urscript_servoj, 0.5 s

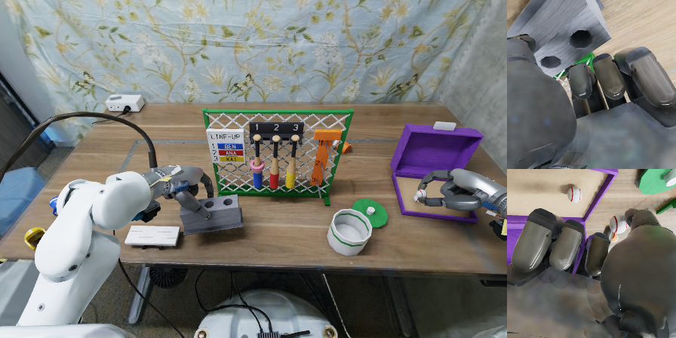R joints -84 -26 33 -99 -25 26 30, 437 -403 93, 28 49 -82, -91 41 -6, 21, tips -51 -144 234, -50 -176 235, -22 -139 139, -2 -145 134, 13 -153 126. L joints 80 19 0 -140 64 4 -55, 386 146 112, -12 -23 -97, 98 13 -15, 41, tips -55 145 219, -56 201 220, -21 151 135, -3 156 125, 14 163 110. Camera 24 20 630, 69 2 -73, 1 -100 -2
servoj([-1.4682, -0.4614, 0.5681, -1.7326, -0.4404, 0.4602, 0.5210]) # right
rq_move(197) # right
set_thumb([-0.051, -0.144, 0.234]) # right
set_index([-0.050, -0.176, 0.235]) # right
set_middle([-0.022, -0.139, 0.139]) # right
set_ring([-0.002, -0.145, 0.134]) # right
set_little([0.013, -0.153, 0.126]) # right
servoj([1.4042, 0.3326, -0.0004, -2.4489, 1.1167, 0.0674, -0.9611]) # left
rq_move(146) # left
set_thumb([-0.055, 0.145, 0.219]) # left
set_index([-0.056, 0.201, 0.220]) # left
set_middle([-0.021, 0.151, 0.135]) # left
set_ring([-0.003, 0.156, 0.125]) # left
set_little([0.014, 0.163, 0.110]) # left

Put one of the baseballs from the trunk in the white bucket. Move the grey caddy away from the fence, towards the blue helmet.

servoj([-1.6589, -0.3984, 0.5013, -2.0952, -0.5163, 0.3998, 0.5370]) # right
rq_move(255) # right
servoj([1.1844, 0.4900, -0.1657, -2.1253, 0.9107, -0.0674, -0.9054]) # left
rq_move(255) # left
set_index([-0.056, 0.200, 0.220]) # left
